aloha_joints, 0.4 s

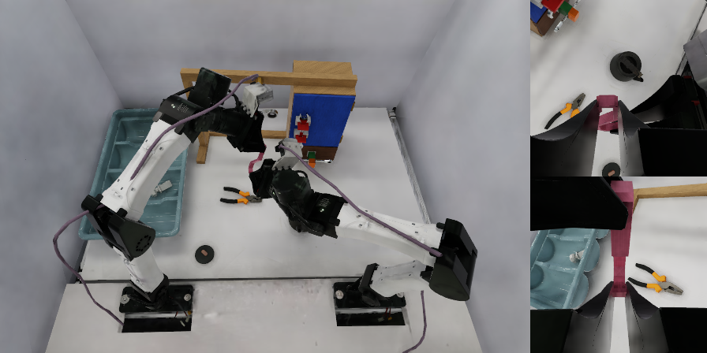R joints 60 75 56 1 30 37, 265 20 261, 85 46 -27, 31 -84 -45, 12. L joints -34 101 117 -60 32 9, 308 6 334, 22 -78 -59, -86 -44 26, 20. Camera -167 10 942, 53 -2 -85, -2 -100 1
[-0.587, 1.762, 2.036, -1.049, 0.554, 0.155, 0.22, 1.045, 1.308, 0.974, 0.017, 0.520, 0.649, 0.13]

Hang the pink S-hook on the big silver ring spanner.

[-0.587, 1.762, 2.036, -1.048, 0.554, 0.156, 0.38, 1.045, 1.308, 0.974, 0.018, 0.521, 0.648, 0.00]
